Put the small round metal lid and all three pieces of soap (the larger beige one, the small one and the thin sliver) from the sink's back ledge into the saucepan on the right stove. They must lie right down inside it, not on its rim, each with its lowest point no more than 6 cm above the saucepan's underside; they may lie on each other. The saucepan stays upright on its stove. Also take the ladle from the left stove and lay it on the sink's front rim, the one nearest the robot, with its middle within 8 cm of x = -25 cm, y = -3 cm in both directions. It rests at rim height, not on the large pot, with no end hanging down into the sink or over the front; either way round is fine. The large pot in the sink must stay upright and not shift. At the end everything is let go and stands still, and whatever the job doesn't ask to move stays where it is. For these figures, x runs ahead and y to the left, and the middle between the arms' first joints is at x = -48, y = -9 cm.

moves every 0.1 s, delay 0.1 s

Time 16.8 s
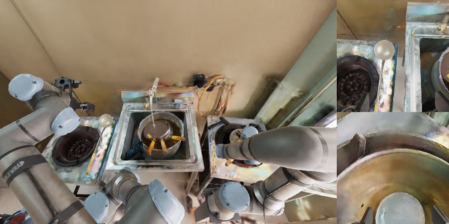C549 R638729378539587531563500423081 L396632367494588548600502508088

R496478498500500500460
R495477497500500500460
R494476496
R493476496501500500473
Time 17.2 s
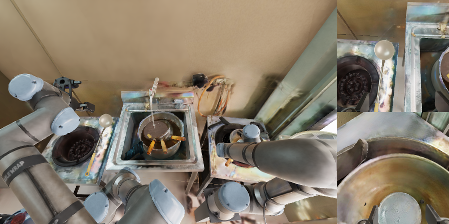C549 R637724378539587531563499423059 L396632367494588548600502508088

R493476496501500500489
R494478496
R495484497
R497489499
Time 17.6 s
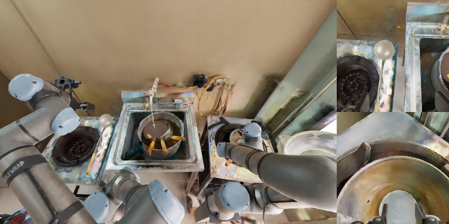C549 R636718377539587532563500423040 L396632367494588548600502508088

R498494500
R499497500
R499498501
hold
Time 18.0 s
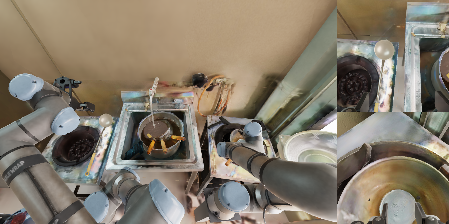C549 R635716376539587532563500423040 L396632367494588548600502508088

hold
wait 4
R497500504
R488498515499498500500
R472495533499496501500
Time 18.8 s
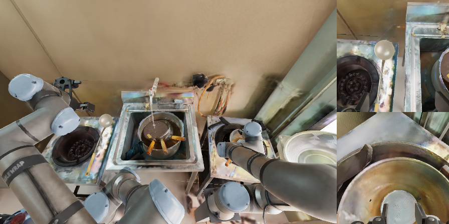C549 R635716377539586532563500423040 L396632367494588548600502508088

R451492553499493501500
R425488572499491501500
R398484587499488501500
R413486570499490501500
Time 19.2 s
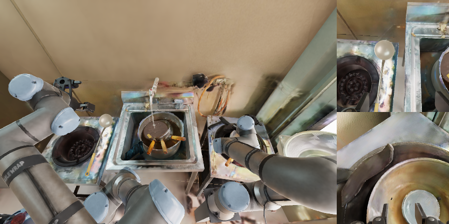C549 R621714390536587534568500427040 L396632367494588548600502508088

R391484573499488501500
R367481572499487500500
R389484556499489500500
R361481554499487499500
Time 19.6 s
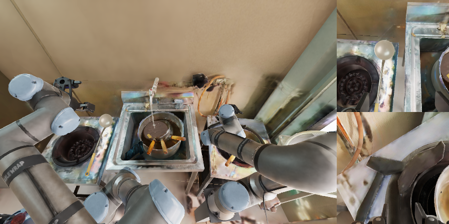C549 R594709408532587536575500434040 L396632367494588548600502508088

R394486536500491499500
R365482533500488499500
R396487521500491499500
R364482516501489499500
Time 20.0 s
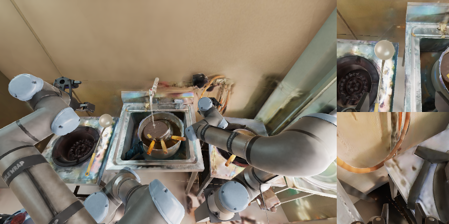C549 R568706416530587539580499440040 L396632367494588548600502508088

R394486509501491499500
R364482501501489499500
R395486497501491499500
R368482486502489499500
